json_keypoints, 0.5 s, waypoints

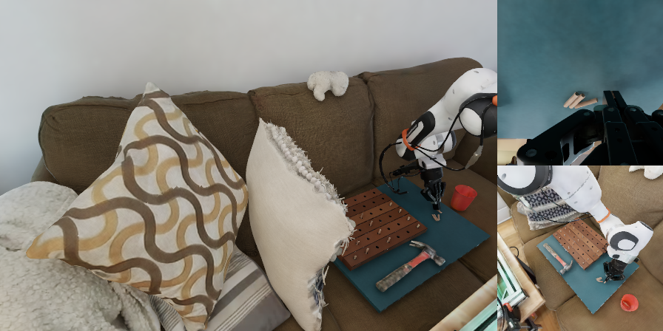R 442 -328 69, -55 -5 -83, 11 -99 -2, 4. Camera 1 733 880, 70 -37 -60, -43 -90 5
{"arm": {"points": [507.6, -321.9, 168.9, 440.4, -315.6, 68.9, 443.2, -339.6, 68.5]}}

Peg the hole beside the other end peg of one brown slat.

{"arm": {"points": [493.1, -291.3, 249.9, 448.9, -271.2, 139.6, 456.5, -289.5, 135.1]}}
